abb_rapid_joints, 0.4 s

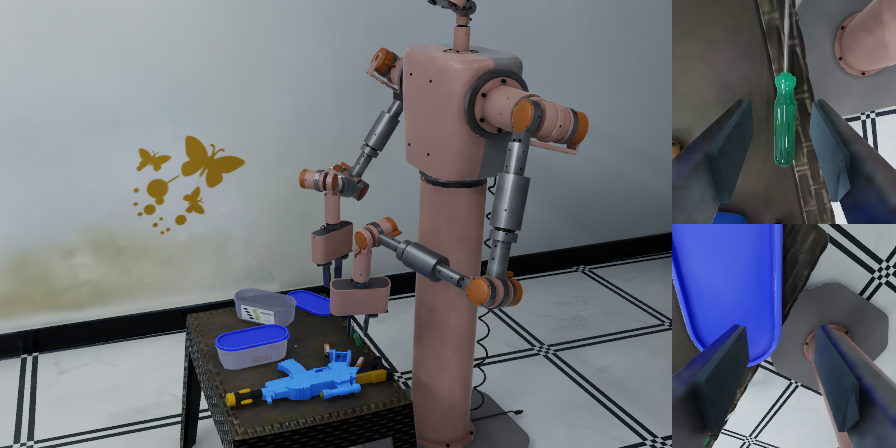R joints 122 -87 -133 -90 25 111 108, 301 -124 72, 0 0 -100, -87 -50 0, 37. L joints -105 -78 159 -101 -26 83 32, 317 111 33, -5 -25 -97, -98 21 0, 33. Camera 934 1684 941, -32 -88 -34, -94 34 0
T_ROB_R: MoveAbsJ [121.7,-87.1,-133.2,-90.1,24.8,111.2,107.6], vmax, fine, tool0;
T_ROB_R: g_MoveTo 37.3;
T_ROB_L: MoveAbsJ [-105.3,-78.1,159.5,-101.2,-26.4,82.5,32.0], vmax, fine, tool0;
T_ROB_L: g_MoveTo 33.1;

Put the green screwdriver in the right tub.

T_ROB_R: g_MoveTo 36.3;
T_ROB_L: MoveAbsJ [-100.7,-80.8,154.5,-99.5,-22.7,83.7,36.7], vmax, fine, tool0;
T_ROB_L: g_MoveTo 32.4;
